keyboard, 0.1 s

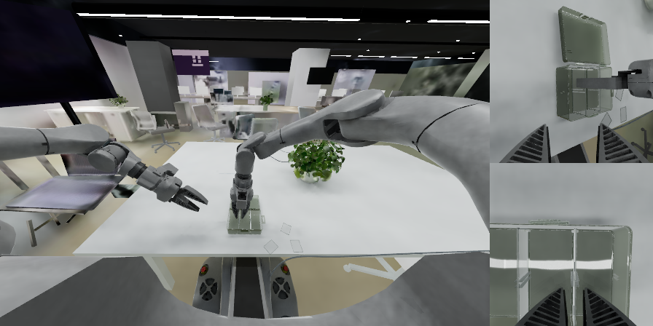R -15 560 454, -6 100 0, -100 -6 1, 18. L -177 439 405, 71 71 6, 71 -71 -1, 50. Base. Camera 601, 1 50 87, 100 -2 0

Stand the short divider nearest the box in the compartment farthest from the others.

R> z2
